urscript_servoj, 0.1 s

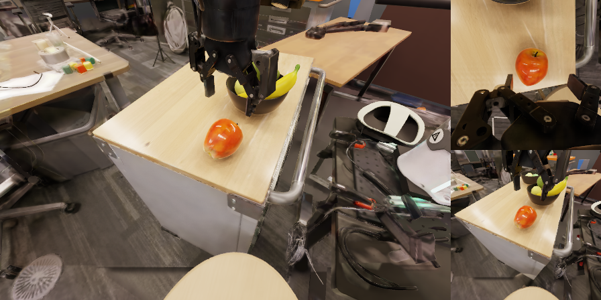R joints -6 0 29 -126 -2 127 -51, 486 208 118, 1 -1 -100, -97 25 -1, 87. Camera 378 466 310, 27 -61 -75, -92 -40 -1
servoj([-0.1005, 0.0085, 0.5101, -2.2038, -0.0289, 2.2175, -0.8928])
rq_move(2)

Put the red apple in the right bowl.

servoj([-0.0953, 0.0857, 0.5105, -2.1844, -0.0592, 2.2572, -0.9116])
rq_move(1)
